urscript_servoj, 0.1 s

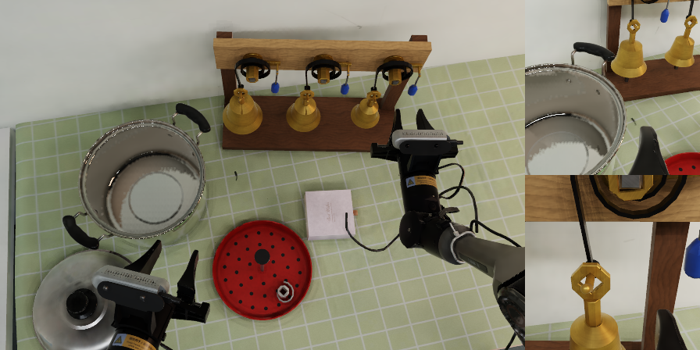R joints 21 106 -41 35 -56 -17, 457 -247 159, 97 -17 -18, -17 -99 2, 32. L joints -35 42 -34 33 20 -35, 249 173 276, 83 -38 -40, -41 -91 3, 47. Camera 95 74 987, 33 -5 -94, -15 -99 0
servoj([0.3588, 1.8424, -0.7111, 0.6082, -0.9825, -0.3044]) # right
rq_move(173) # right
servoj([-0.6060, 0.7407, -0.5857, 0.5826, 0.3473, -0.6104]) # left
rq_move(135) # left

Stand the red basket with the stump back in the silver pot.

rq_move(172) # right
servoj([-0.7722, 0.8335, -0.6106, 0.7494, 0.4470, -0.8286]) # left
rq_move(134) # left
